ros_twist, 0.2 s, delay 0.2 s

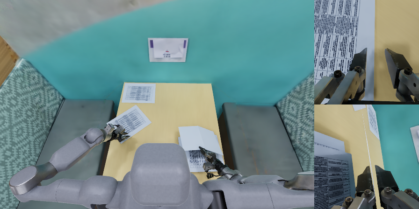R 306 -237 147, 78 54 -32, 36 3 93, 9. L 420 242 56, 41 -48 -78, -76 -65 1, 25. Camera -83 -5 1198, 56 4 -83, 4 -100 -2

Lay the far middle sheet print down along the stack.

right_twist: {linear: {x: -0.070, y: -0.006, z: -0.103}, angular: {x: -0.01, y: -0.03, z: 0.01}}
right_gripper: {position: 0.000}
left_twist: {linear: {x: 0.002, y: 0.000, z: 0.000}, angular: {x: 0.00, y: 0.00, z: 0.00}}
left_gripper: {position: 0.026}
